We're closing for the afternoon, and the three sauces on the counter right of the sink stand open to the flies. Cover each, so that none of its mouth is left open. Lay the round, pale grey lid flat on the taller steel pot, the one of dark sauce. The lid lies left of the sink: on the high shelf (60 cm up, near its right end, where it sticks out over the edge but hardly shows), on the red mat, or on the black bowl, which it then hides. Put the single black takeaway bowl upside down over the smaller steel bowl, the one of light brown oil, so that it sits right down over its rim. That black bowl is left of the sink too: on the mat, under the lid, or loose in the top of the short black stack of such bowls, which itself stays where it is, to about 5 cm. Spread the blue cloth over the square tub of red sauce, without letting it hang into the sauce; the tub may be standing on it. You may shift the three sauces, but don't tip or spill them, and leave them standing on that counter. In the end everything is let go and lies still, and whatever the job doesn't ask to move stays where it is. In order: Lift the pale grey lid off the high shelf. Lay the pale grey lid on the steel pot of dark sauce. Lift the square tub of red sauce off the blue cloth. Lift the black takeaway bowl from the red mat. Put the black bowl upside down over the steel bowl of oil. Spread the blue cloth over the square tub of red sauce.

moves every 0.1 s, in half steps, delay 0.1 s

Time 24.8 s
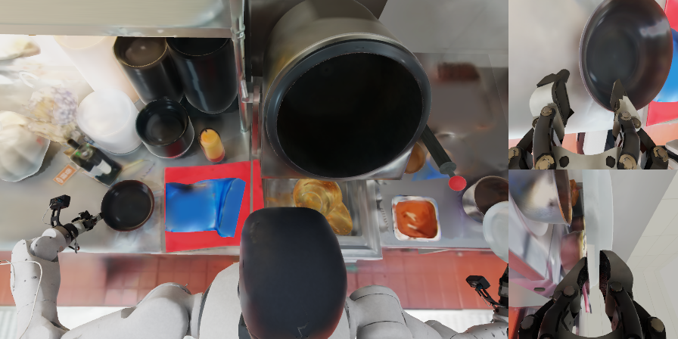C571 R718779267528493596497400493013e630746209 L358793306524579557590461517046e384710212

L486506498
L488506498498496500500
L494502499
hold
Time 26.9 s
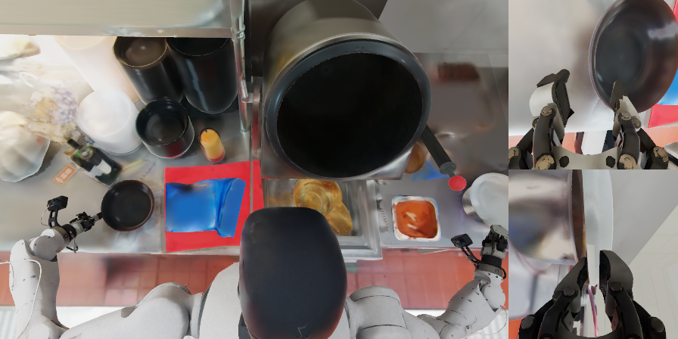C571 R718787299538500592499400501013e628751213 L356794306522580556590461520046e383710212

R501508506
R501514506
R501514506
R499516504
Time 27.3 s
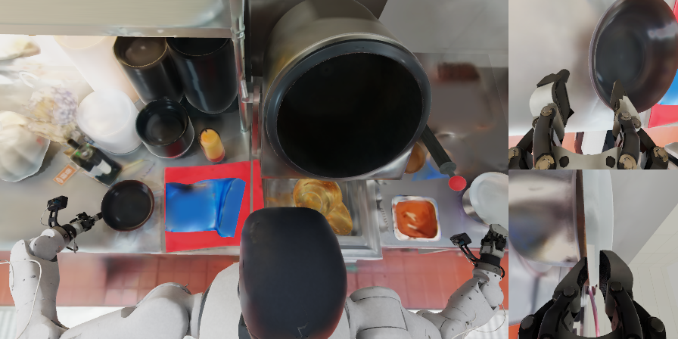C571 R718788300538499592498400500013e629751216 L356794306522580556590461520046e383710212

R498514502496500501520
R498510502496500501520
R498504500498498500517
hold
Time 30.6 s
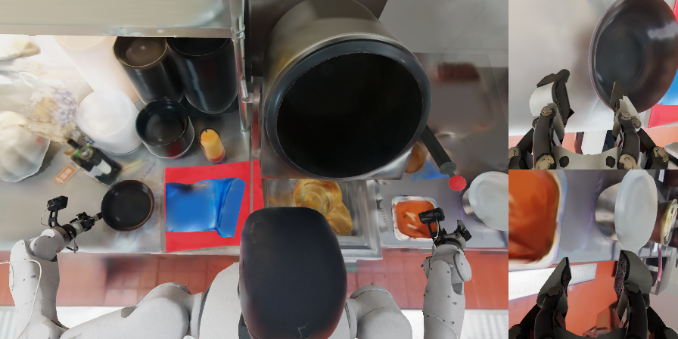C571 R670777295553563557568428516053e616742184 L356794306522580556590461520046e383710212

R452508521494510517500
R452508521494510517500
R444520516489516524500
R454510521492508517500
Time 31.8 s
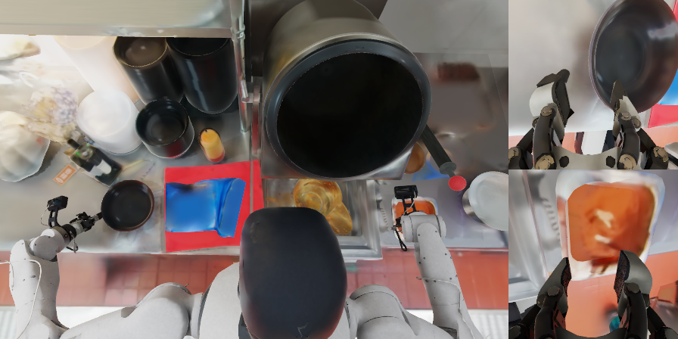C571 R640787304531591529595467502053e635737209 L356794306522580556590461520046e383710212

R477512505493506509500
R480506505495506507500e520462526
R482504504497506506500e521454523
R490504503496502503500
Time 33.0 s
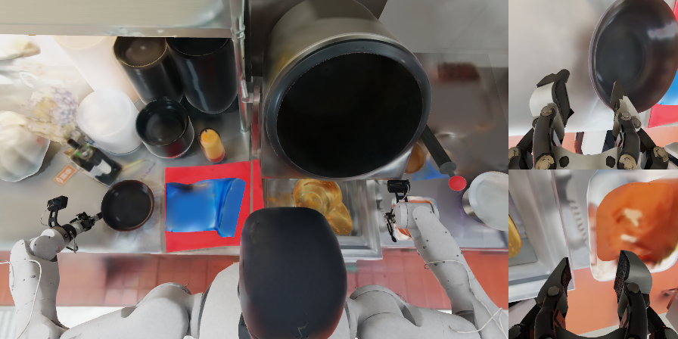C571 R631790306522595520598478496053e643721221 L356794306522580556590461520046e383710212

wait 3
R505524503
R509544507500498502500
R510548501
R506528499
R504522501
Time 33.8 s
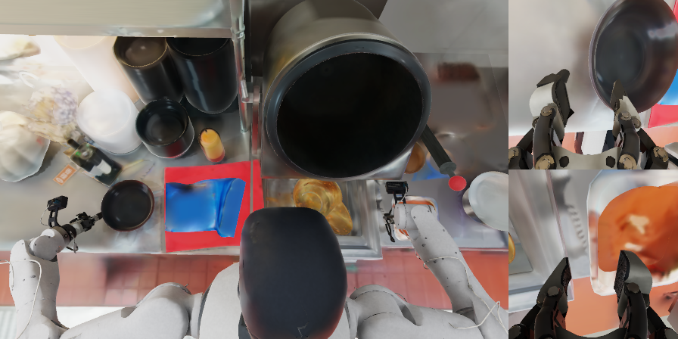C571 R633797307521596521598479497053e643720222 L356794306522580556590461520046e383710212

R505522503
R506522503
R505518503
R505514503
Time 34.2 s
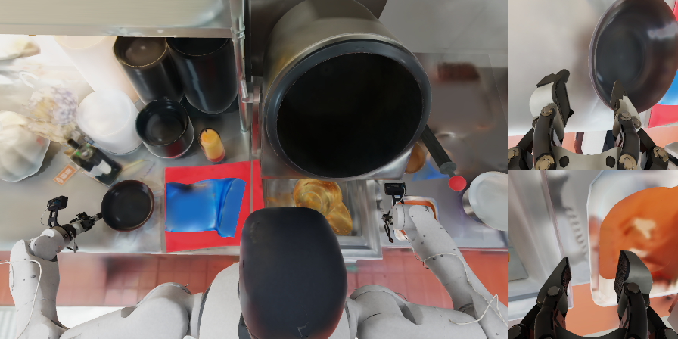C571 R633802308521596520598479497053e644719224 L356794306522580556590461520046e383710212

R505512503
R505512503
R505512503
R503508504
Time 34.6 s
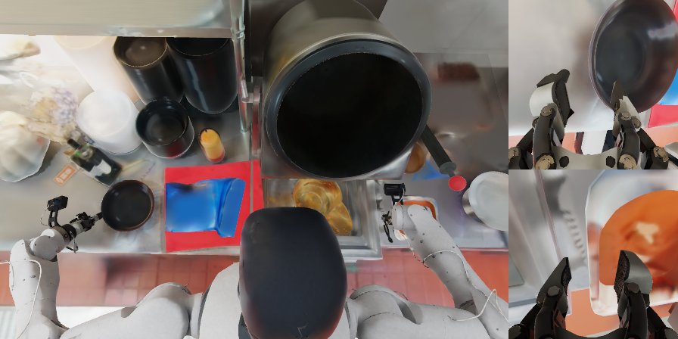C571 R634805308521596520598479497053e644717226 L356794306522580556590461520046e383710212

R503502504502498500460
R500498502502498500460
R498500500500500500460e500494502
R498500498500500500479e501490506
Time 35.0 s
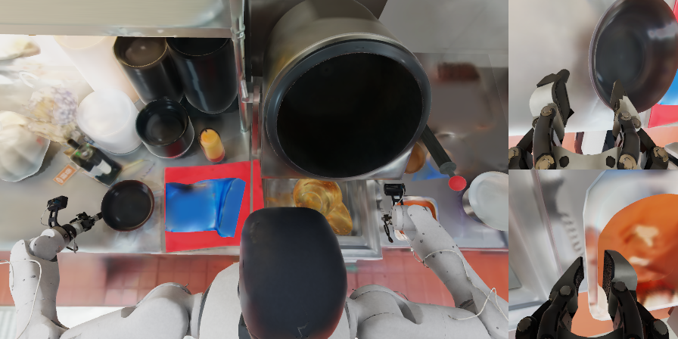C571 R635806308521595521598479497017e644717226 L356794306522580556590461520046e383710212

R500498500500500500488
R500500500500500500488
R498500502500500500488
hold
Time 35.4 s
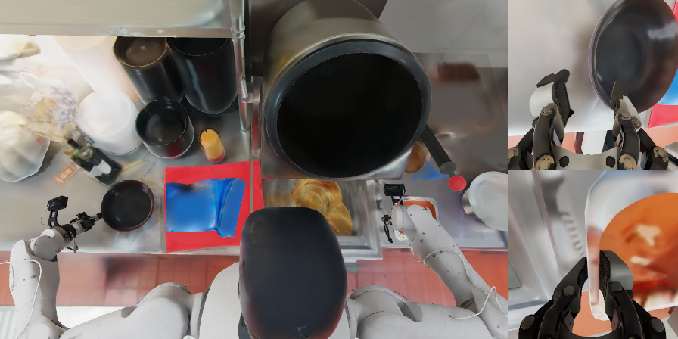C571 R634806308521595521598479497013e645716226 L356794306522580556590461520046e383710212

hold
hold
hold
R502494500
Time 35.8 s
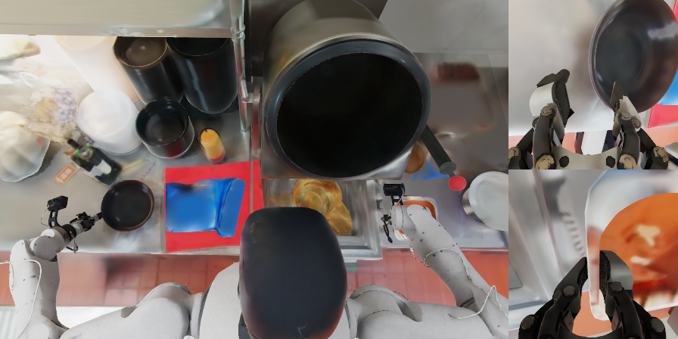C571 R634806308521596521598479497013e645715227 L356794306522580556590461520046e383710212

R502488500
R496480501
R492474499502496500490
R481472493502490502490
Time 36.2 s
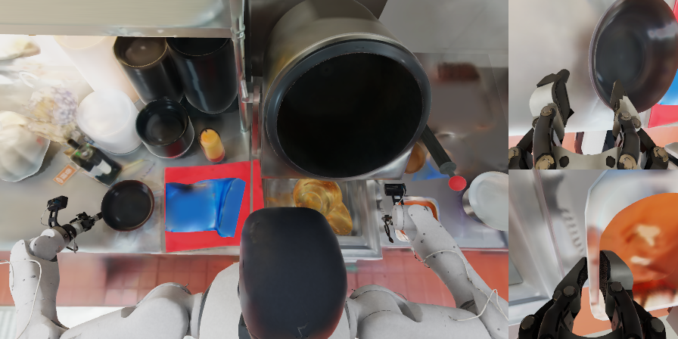C571 R634804307521596520598479498013e644717225 L356794306522580556590461520046e383710212

R471474482502486502490
R464490475500486502490
R464502477500486502490
R475506483500490500490
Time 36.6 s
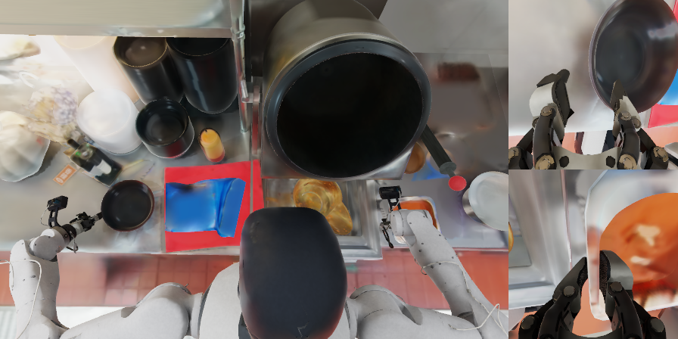C571 R629800304519596523598479507013e643721219 L356794306522580556590461520046e383710212

R484510488502494500490
R489514491502494500490
R486516490e502492500
R491510493500496500490e503488504
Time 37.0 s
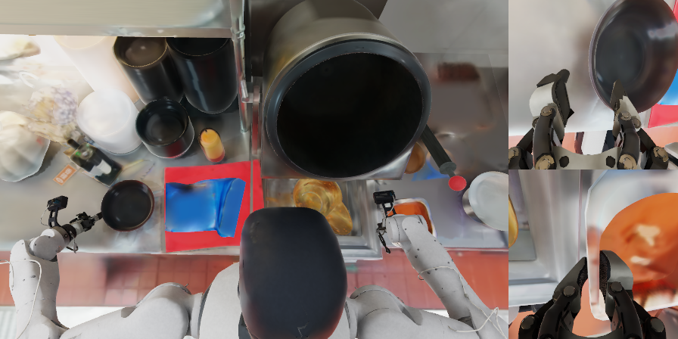C571 R625802302518595524597479512013e642722216 L356794306522580556590461520046e383710212

R495508497
R498510500
R500514502
R500510502
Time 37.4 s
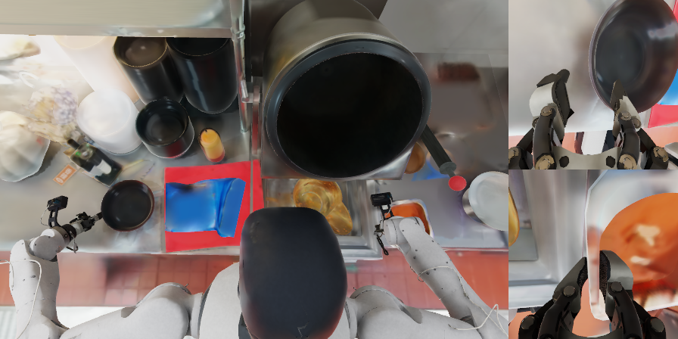C571 R624805301517595524597479513013e643720217 L356794306522580556590461520046e383710212

R500508500
R500508502
R500506502500500500532
R502504500500500500532
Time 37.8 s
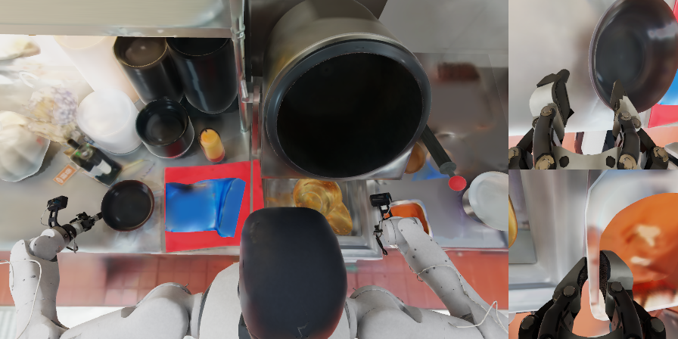C571 R624806301517595525597479513016e643720218 L356794306522580556590461520046e383710212

R500502498498500500526
R500500498500500500508
hold
hold
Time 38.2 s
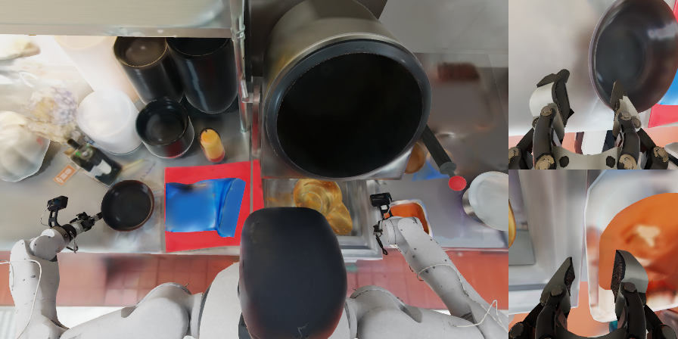C571 R625806301518595525597479513044e643719218 L356794306522580556590461520046e383710213

hold
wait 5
L506520515
L512536527
L516540526
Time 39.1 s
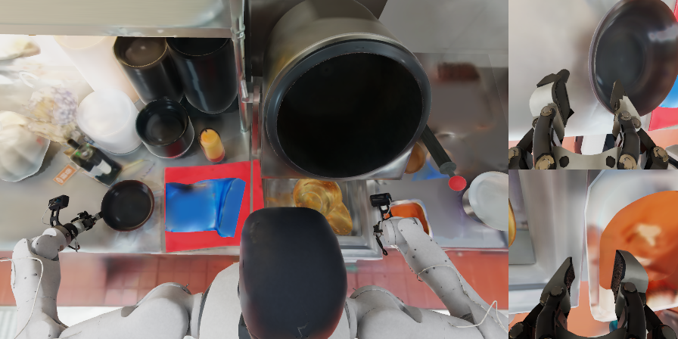C571 R625807301518595525597479513044e643720218 L357797308522580557590461520046e383710214

L508524513
L505520509498502500500
L504520514
L506520513
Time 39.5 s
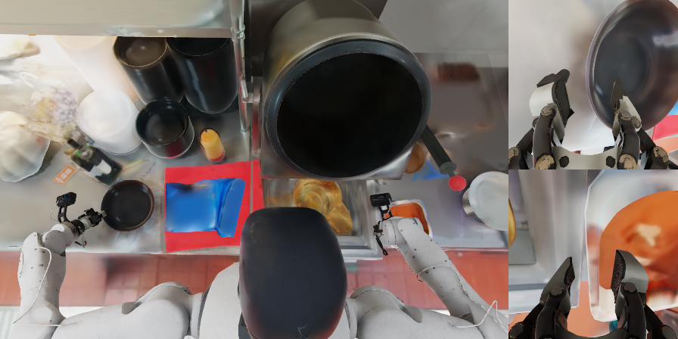C571 R625807301518595525597479513044e643720218 L359802311522580556590461520046e381709221

L503516510
L503514508
L503512508
L503512508
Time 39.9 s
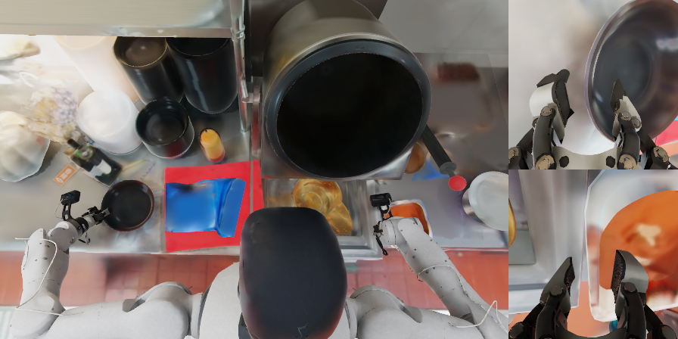C571 R625807301518595525597479513044e643720218 L360805313522580556590461520046e381708226

L503510506
L503510506
L501506504500500500460
L498502500500500500460
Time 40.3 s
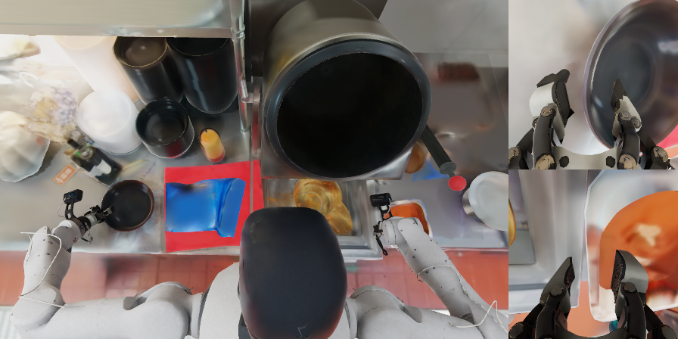C571 R625807301518595525597479513044e643720218 L361807315523580556590461520040e380706229

L496500501500500500467
L498500500500500500486
L498502498500500500495
L498502498500500500495
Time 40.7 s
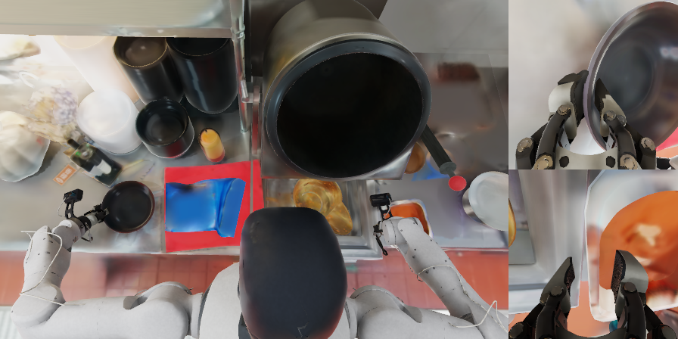C571 R625807301518595525597479513044e643720218 L361807315523580556590460519006e380706230

L498502498500500500495
hold
hold
hold
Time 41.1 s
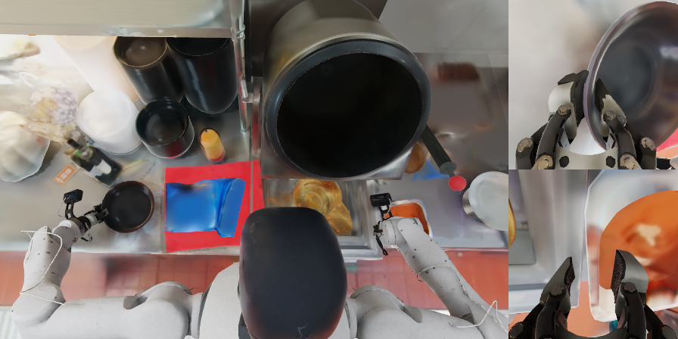C571 R625807301518595525597479513044e643720218 L361807315523580556590460519006e380706230

hold
R498488498 L500490500
R495476495 L500480500
R491454493503498504507 L507456507
R486438490503498506507 L514438514508502499495
R488438500512492510514 L531434520518508498495
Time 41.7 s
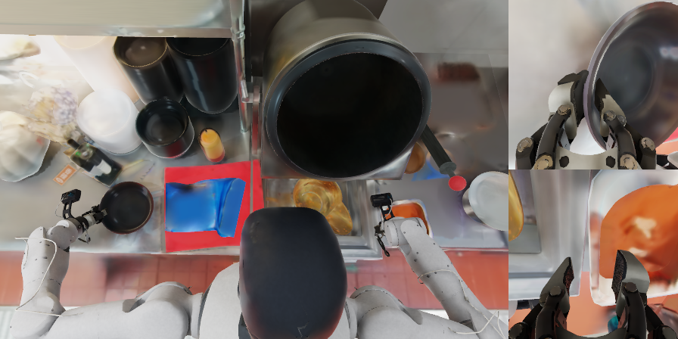C571 R623800299516596524597480515049e641722213 L361803314523581555590461520006e381708224

R487446506516486516510 L545440518522512495495
R491458507519486520515e474516441 L561452518525514494495
R493462511519484520511e477510451 L568460521529516494495
R501476506512490512507 L555474515522512495495
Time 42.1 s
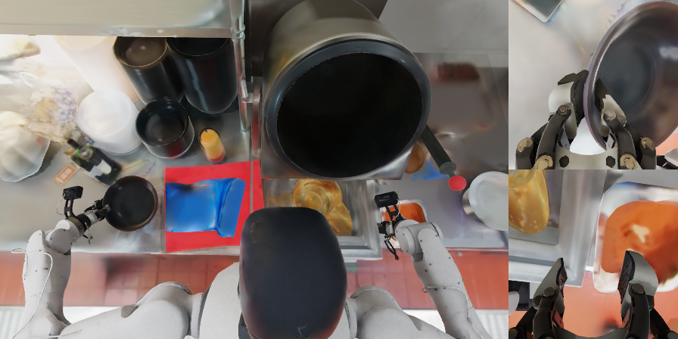C571 R620789301502593536596489525066e637726203 L370792317529571564590457506006e383712215

R501478508514490512511 L553476515522512497495
R493472511517484518510 L565470517528516496495
R499476508514490514506 L557476514522512495495e510524482
R502474512514490514510 L555476515522512495495e510528484
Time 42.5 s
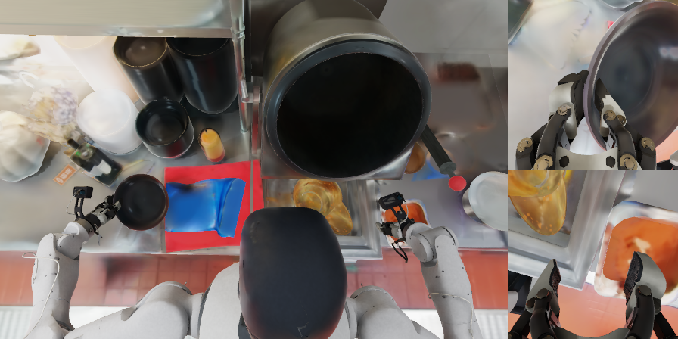C571 R619785302488589544594496534078e633729196 L381788320537559572589455490006e385715211

R494470513517484518510 L563468517527516494495
R502474512514490514507 L555472515523514495495
R500474512514490514511 L555474515522512495495
R496468515519484518510 L565470517527514494495
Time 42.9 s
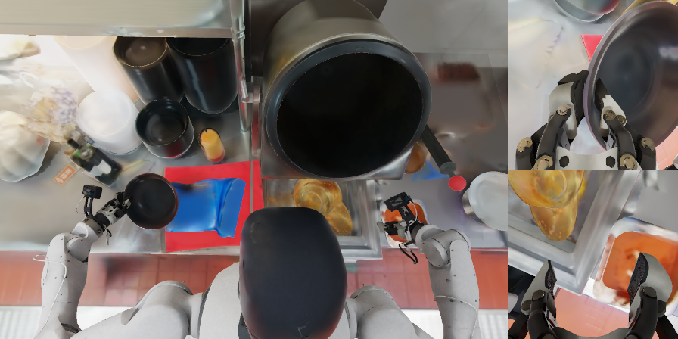C571 R617779304474582550590502544089e631731194 L391783323546546576586456475006e386719208

R500474512514488514506 L557474514523514495495
R495476509514490514500 L555474515522514495495
R483472510517484518500 L561468518528514496495
R489478510514488514500 L555474515522512495495
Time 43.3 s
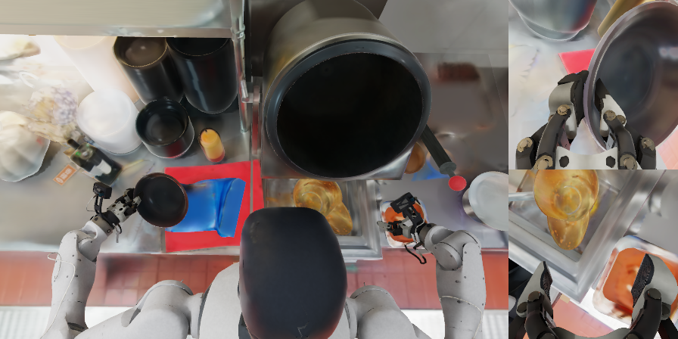C571 R615774305459573555584506554097e630732193 L403779325554532578582459460006e388725209

R474486504512490514500 L556476512520512495495
R451488499515486518500 L566472513526514496495
R453490498514486516500 L564476509523512495495
R447492497514486514500 L564478509519510493495
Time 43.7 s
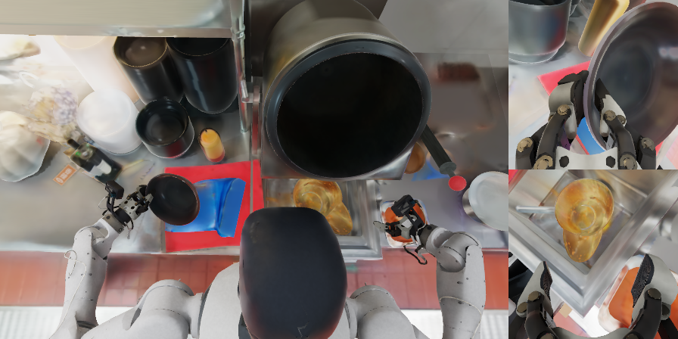C571 R608771306446562557577509563097e628735192 L414775327562519577577465447006e391732209

R439494494514486514500 L572480506520512495495e508520511
R430496492514486516500 L577480505522514495495e506518513
R432496491514486516500 L577486503518512496495
R432494493514486516500e487514496 L577486503518510496495
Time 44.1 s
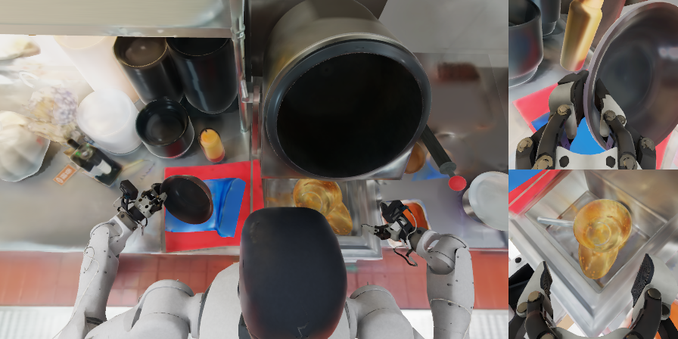C571 R596770304435550556569510572097e625739191 L428773328568507573572471436006e393737211

R434494493514486516500e490512497 L577484501520510495495
R456498492508490511500 L549486503514508496495e496502517
R457496494508490511500 L551484503514508496495e489496522
R443494496512488512500 L565488501516510498495
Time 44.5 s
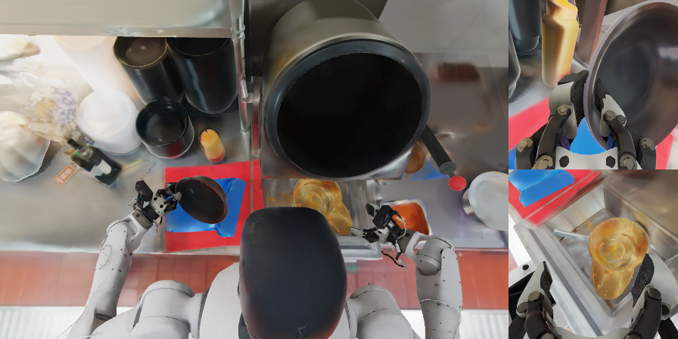C571 R585769302426540554562510578097e623741190 L440771329572498569567477430006e396743213

R432494493514486516500 L579488499518512496495
R455494496510490513500e513488504 L551488503512506496495e502510518
R456500492505488509500 L549486503512506496495e497504523
R444500492510486511500 L564488499516510498495
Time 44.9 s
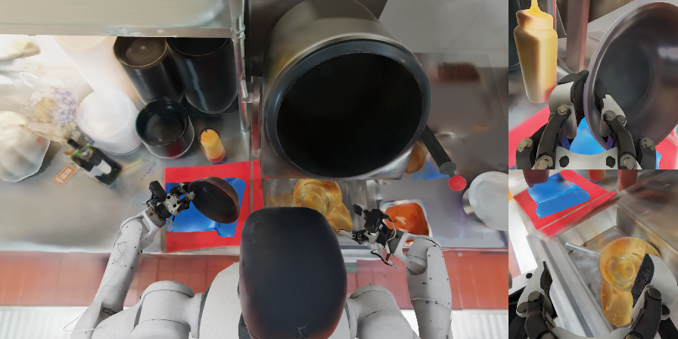C571 R575768301418528550554508584097e622743191 L452770329576490565563483424006e397746217

R434496489512484514500 L577486499520512495495
R456496492508490511500 L549486503512508496495
R461498495507490509500 L547488504512506496495e506512525
R451496495512488510500e511504521 L561488504516508496495e511518533
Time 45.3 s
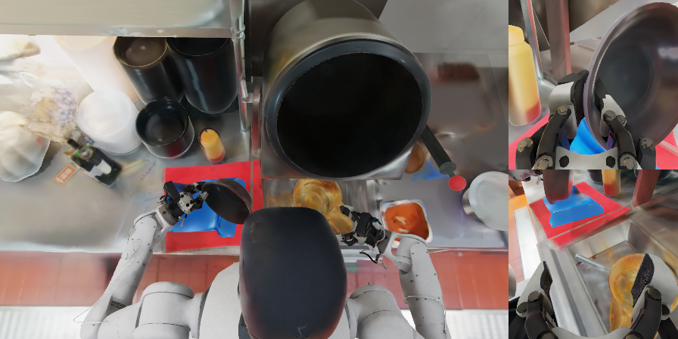C571 R565767300413519545547506588097e624743193 L464768329579483559558490419006e400751221

R442496492512486512500e507510523 L577490499518512496495
R463498495505492509500 L549488503512506496495
R478498499503496508500 L547488504512506496495
R482498501505496505500e521488517 L561488502516508498495
